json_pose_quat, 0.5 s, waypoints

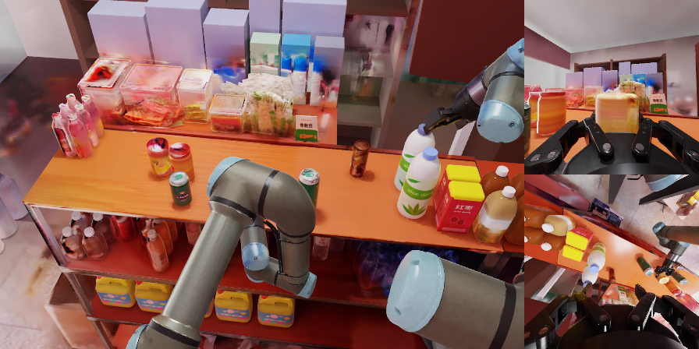R 373 -352 415, 46 5 -89, -2 100 4, 88. L 667 77 87, 98 -18 10, -18 -98 -1, 73. Camera -331 309 1094, 69 -20 -70, -28 -96 0
{"right": {"position": [0.373, -0.352, 0.415], "rotation": [0.239, -0.005, 0.971, 0.022], "gripper": 0.088}, "left": {"position": [0.667, 0.077, 0.087], "rotation": [0.064, 0.669, -0.061, 0.738], "gripper": 0.073}}

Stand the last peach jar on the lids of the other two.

{"left": {"position": [0.682, 0.096, 0.154], "rotation": [0.017, 0.670, -0.085, 0.737], "gripper": 0.033}}
